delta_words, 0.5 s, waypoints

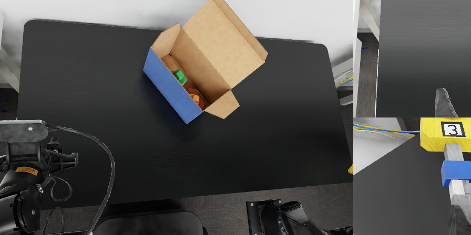R 764 638 55, 44 79 43, -30 58 -76, 16. L -131 581 80, -4 83 56, 100 0 6, 35. Camera 850, 24 94 25, 97 -25 0

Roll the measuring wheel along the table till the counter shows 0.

R right 33 up 57 near 1 tipaway 26 cw 27 tipleft 10 close 16 L right 0 tipaway 0 open 1
